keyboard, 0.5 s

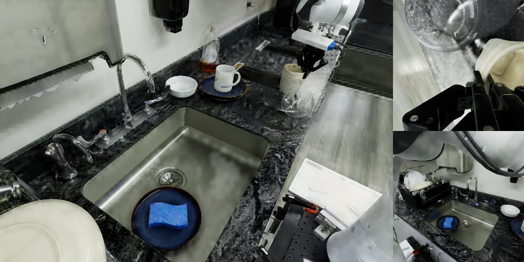R 463 421 870, -2 100 1, -63 -2 78, 7. Camera 693, 3 65 76, 100 -5 0

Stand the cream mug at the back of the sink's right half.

> x7
